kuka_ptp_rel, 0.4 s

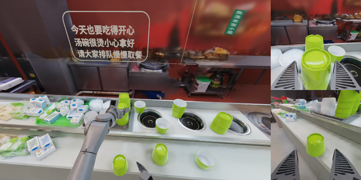R joints -87 -17 -22 -104 -9 -3 15, 334 49 -16, 61 61 -50, 70 -71 0, 119. L joints 49 -1 8 -106 2 47 -2, 701 130 154, 86 -13 -49, -15 -99 0, 119. Base. Camera 59 23 734, 84 -1 -54, -1 -100 0

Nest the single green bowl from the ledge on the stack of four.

R: PTP_REL {A1 2.78, A2 1.80, A3 -1.53, A4 2.92, A5 -0.45, A6 -0.63, A7 -0.30}
R: GRIP(119.2)
L: PTP_REL {A1 2.97, A2 0.53, A3 -0.08, A4 -6.24, A5 0.00, A6 3.16, A7 -0.28}
L: GRIP(119.5)
